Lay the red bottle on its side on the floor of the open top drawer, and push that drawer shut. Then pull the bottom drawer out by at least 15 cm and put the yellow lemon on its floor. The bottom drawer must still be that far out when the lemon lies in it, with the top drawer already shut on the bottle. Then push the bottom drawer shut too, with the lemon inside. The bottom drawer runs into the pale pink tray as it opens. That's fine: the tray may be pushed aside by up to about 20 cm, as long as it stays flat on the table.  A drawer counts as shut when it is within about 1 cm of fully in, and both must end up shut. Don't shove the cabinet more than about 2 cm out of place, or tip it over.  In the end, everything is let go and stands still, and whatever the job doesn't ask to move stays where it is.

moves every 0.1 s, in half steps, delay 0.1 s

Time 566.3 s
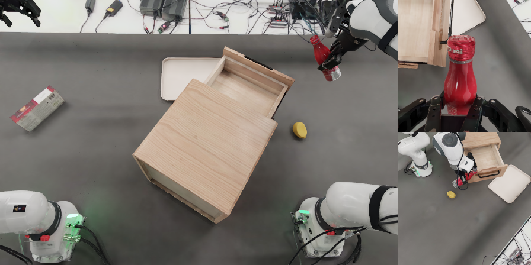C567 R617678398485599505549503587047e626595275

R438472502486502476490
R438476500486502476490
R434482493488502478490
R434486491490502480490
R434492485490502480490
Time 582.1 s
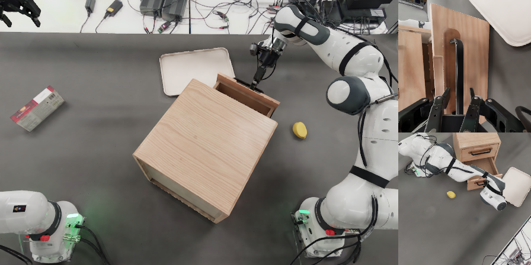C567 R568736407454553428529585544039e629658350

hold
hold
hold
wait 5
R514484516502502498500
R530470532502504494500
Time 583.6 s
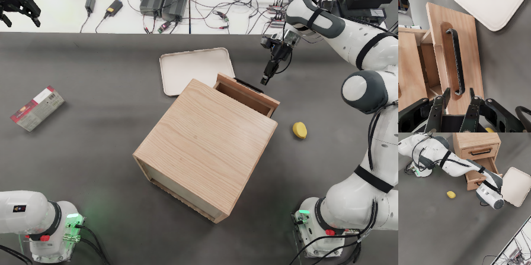C567 R583727407458566438550574545039e634640342

R554492452510516472500
R554496452510516472500
R554498452510518472500
R558506452510518470540
R560508452510516470540
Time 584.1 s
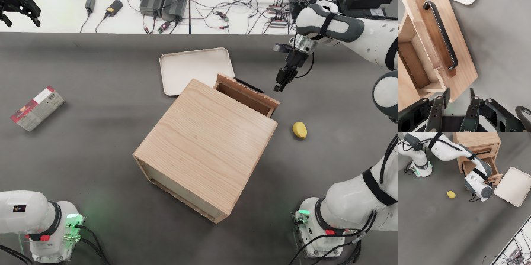C567 R598725396469580449574554540042e634617325

R556510454510516472540
R556514454510518472535
R558518452510518470526
R556518454510516470516
R554518454510516470507
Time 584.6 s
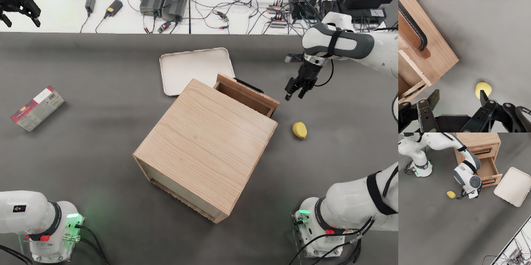C567 R613728385485590460591529531086e632606310

R556516456510516472500
R536512470506508484500
R526516476506506486500
R524520480504508486500
R528524474506508484500
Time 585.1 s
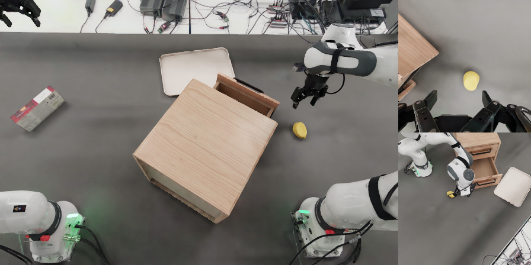C567 R622732378498594466597511523085e631601302

R520514478504506488500
R512514486504504492500
R506516488502504494500
R506518490502504496500
R504516492502502496500
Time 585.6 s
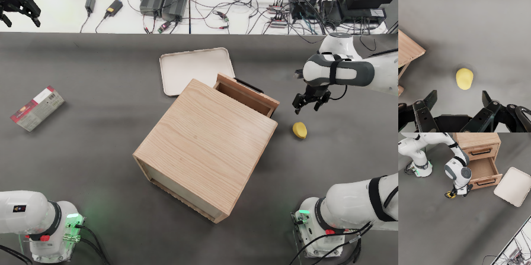C567 R625736374503595468598503519085e631601300

R504516494502502496500
R504518490
R504516492502502496500
R504508496
R502504496
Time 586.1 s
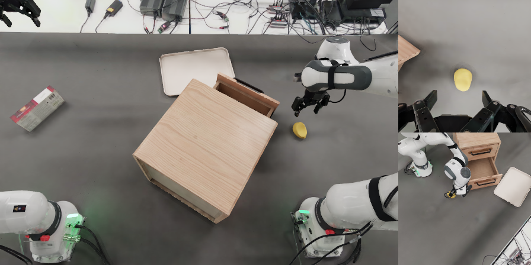C567 R626739374505595470598500517085e631601300

hold
hold
hold
hold
hold
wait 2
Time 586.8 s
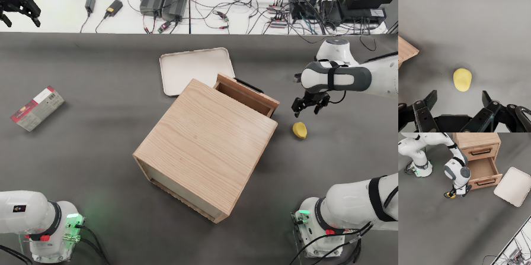C567 R626739373505595470598500517085e631601300

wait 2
R502524492
R502548484
R504568480
R506570482
R506566482
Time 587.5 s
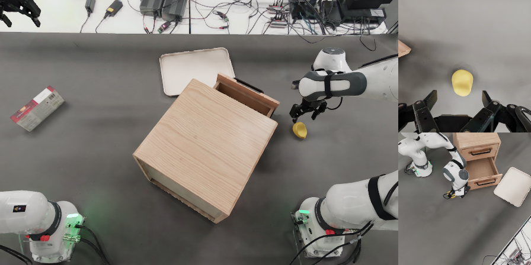C567 R627750369505595470599500517085e631603305

R506566480
R504558486
R504546490
R502522496500500500460
R500508498500500500460
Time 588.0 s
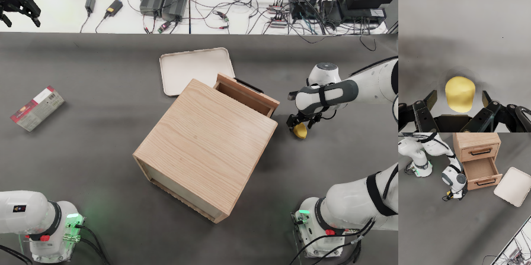C567 R628763365505595470599500517082e633606311

R500500502500500500460
R500500502500500500460
R500500502500500500460
R500502500500500500460
R500502500500500500460
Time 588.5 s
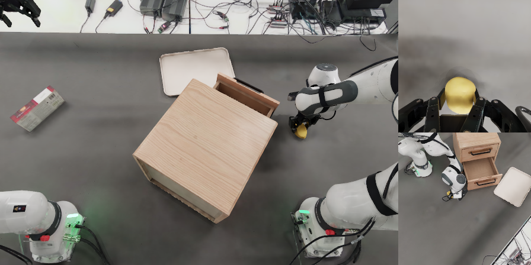C567 R628763365505595470599500517053e633606311

R500502500500500500460
R500482500500500500460
R500462500
R496438500
R488428498
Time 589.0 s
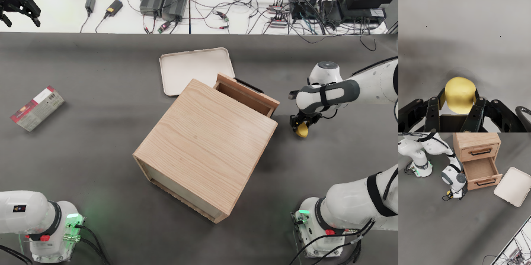C567 R628757366505595470599500517053e632604307

R478428498
R472428500
R474440502
R478454502
R490480500
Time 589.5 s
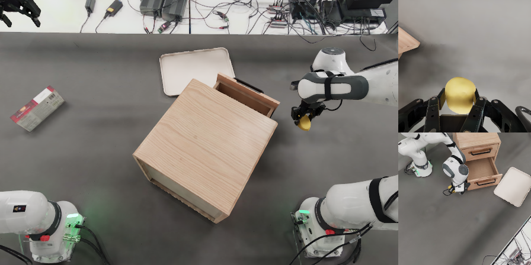C567 R622741366505595470599500517053e629600297

R496494498
hold
hold
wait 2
R480476504500506500490
R462452510500514500490
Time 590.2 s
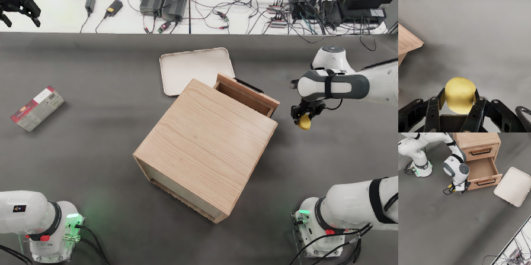C567 R621740367504595470599500515053e628599294

R438422516498522500490
R430412515498524500490
R428410517498526500490
R428412517498526500490
R426418517498526500490
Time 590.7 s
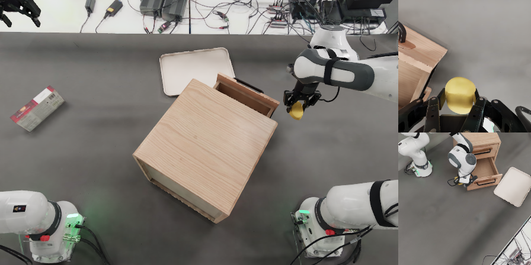C567 R604718371498595469600500493053e626597289

R424424519498528500490
R428442517498524500490
R436454515498520500490
R438472516498518500490
R436478517498518500490
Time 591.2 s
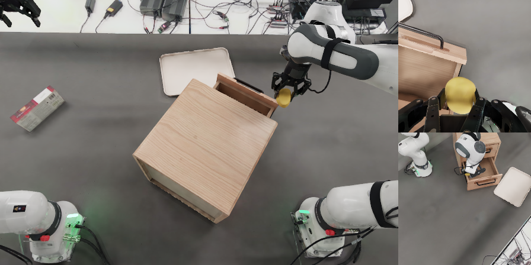C567 R586704376491595470596500472053e624598290

R432486517498520500490
R432494519498520500490
R432506519498518500490
R432512521500516500490
R432520517500516500490
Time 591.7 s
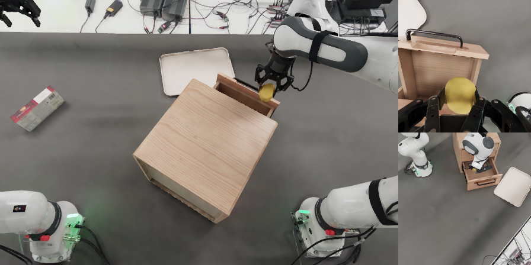C567 R569703381486595471590500457053e622600296

R434526515500516500490
R442540512500514500490
R450550510500512500490
R464560502500508500490
R474566498
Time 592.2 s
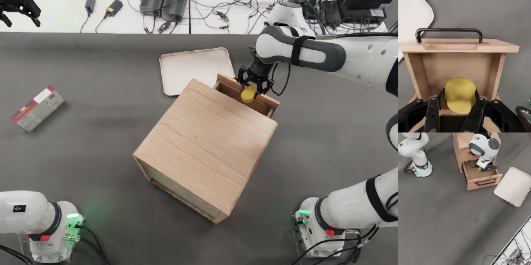C567 R555714383482594472585500447053e620603305

R486570494
R490570492
R492570490
R492566490
R496540494
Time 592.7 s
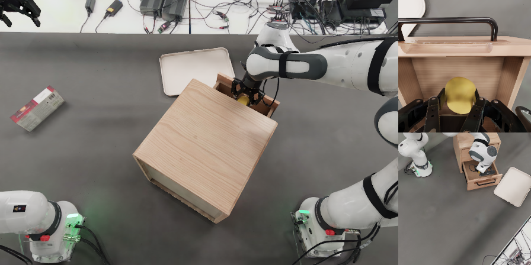C567 R552732381482594472584500446053e618607311

R496534496
R498532496
R496542494
R498534498
R498520500
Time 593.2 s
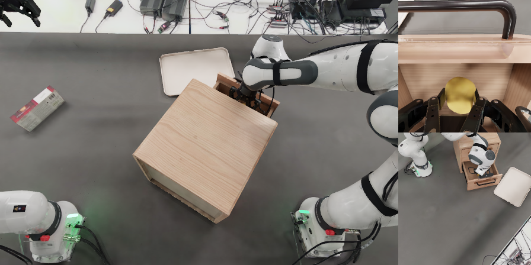C567 R551741379482594472584500446053e618610315

R498516498
R498520498
R498520498
R500516498
R498514498
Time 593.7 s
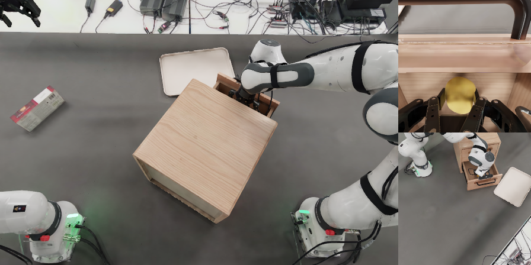C567 R551744379482594472584500446053e617611317

R500514500
R500510500500502500520
R500506500500502500520
R500500500500500500520
R498500500500500500514
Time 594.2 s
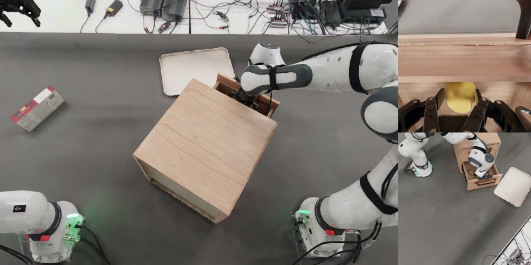C567 R551746378482594473584500446069e617612318

hold
hold
hold
R504472506
R510442510498500500500
R518404514494500502500
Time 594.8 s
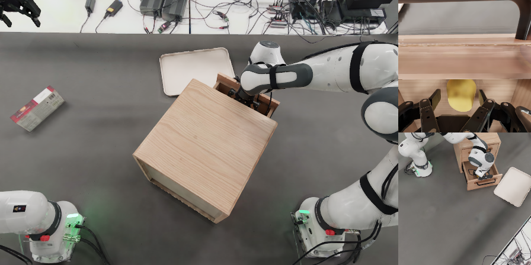C567 R551742380482594473584500446074e618610316

R520390516494498504500
R528394520492498506500
R534402522490500506500
R548434524486500508460
R558460526486500508460
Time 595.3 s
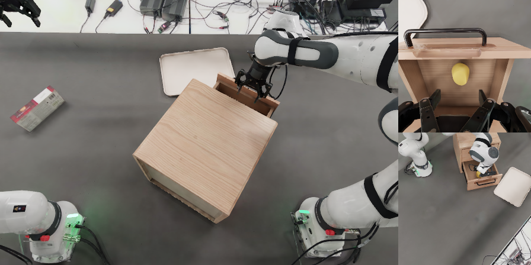C567 R559716386478591466584500446071e622606311

R562490524486500510460
R562498524486498510460
R562500524484498510460
R564500527484500510460
R564500527484500510468
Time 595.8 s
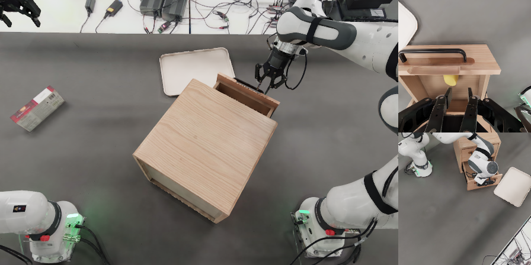C567 R576715392470584454584500445023e628611318

R564500525486498510477
R560506524486498510487
R562514524486500508500
R550536516488500506500
R538552512490498506500
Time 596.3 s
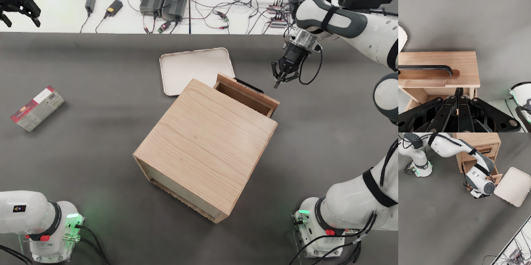C567 R591719398463575445584500445000e634619328

R514566500494498502500
R502568496
R488560480
R480550466
R472528450
